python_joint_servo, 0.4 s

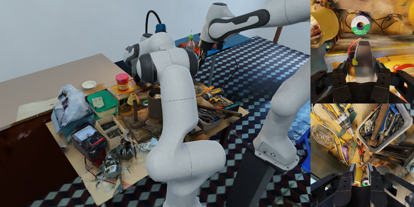R joints 15 -20 -5 -138 5 126 98, 460 -200 318, 12 12 -99, -71 70 0, 23. L joints -24 38 1 -86 9 134 108, 705 27 159, 21 4 -98, 2 100 4, 48. Camera -318 644 931, 64 -45 -62, -57 -82 0
right.servo_j([0.266, -0.349, -0.086, -2.411, 0.085, 2.205, 1.704])
right.gripper.move(0.023)
left.servo_j([-0.412, 0.666, 0.020, -1.502, 0.152, 2.342, 1.882])
left.gripper.move(0.048)

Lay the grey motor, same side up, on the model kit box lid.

left.servo_j([-0.406, 0.688, 0.013, -1.486, 0.129, 2.358, 1.893])
left.gripper.move(0.008)
